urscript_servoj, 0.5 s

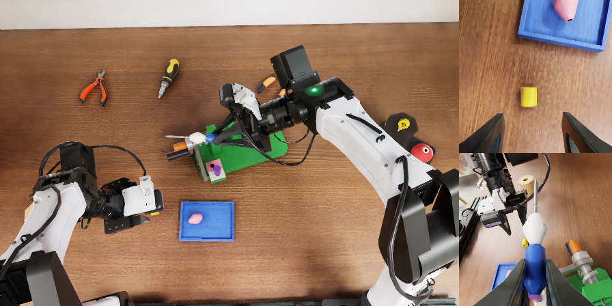R joints 23 108 85 -41 -62 -46, 330 50 212, -16 89 -42, 97 5 -25, 15. L joints 13 86 42 -48 27 93, 226 224 56, 8 -45 -89, -99 -17 0, 43. Camera 39 34 883, 36 0 -93, -2 -100 -1
servoj([0.3999, 1.8922, 1.4849, -0.7176, -1.0890, -0.7981]) # right
rq_move(214) # right
servoj([0.2244, 1.5022, 0.7404, -0.8299, 0.4684, 1.6240]) # left
rq_move(138) # left

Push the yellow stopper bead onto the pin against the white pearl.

rq_move(255) # right
servoj([0.2258, 1.5202, 0.7633, -0.8355, 0.4904, 1.6277]) # left
rq_move(137) # left
